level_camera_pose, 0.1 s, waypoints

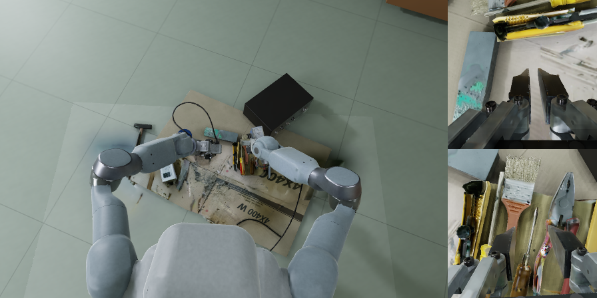R 154 1377 514, -7 94 34, 97 -1 23, 34. L 0 1381 502, 53 82 22, -2 27 -96, 9. Camera 1461, 1 94 35, 100 -1 0
R539844379493594534597499523034 L500845376553582522498527404009

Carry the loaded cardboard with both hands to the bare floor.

R544844377487593534589496545047
